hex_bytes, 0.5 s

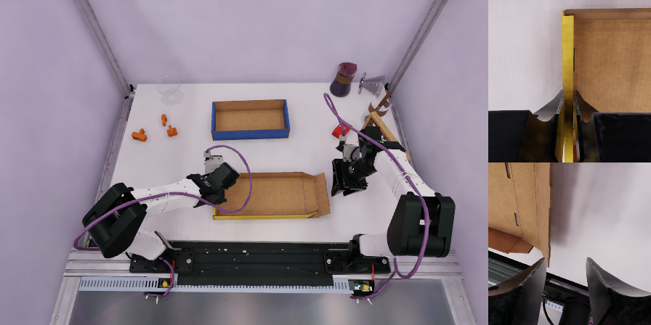R 296 887 388, -32 94 13, 94 30 14, 42. L -121 944 401, -4 83 56, 100 3 2, 8. Camera 966, -2 87 49, 100 2 0

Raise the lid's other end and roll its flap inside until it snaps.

82C8808027BC7E78CF7E38008008008057FC801FFF
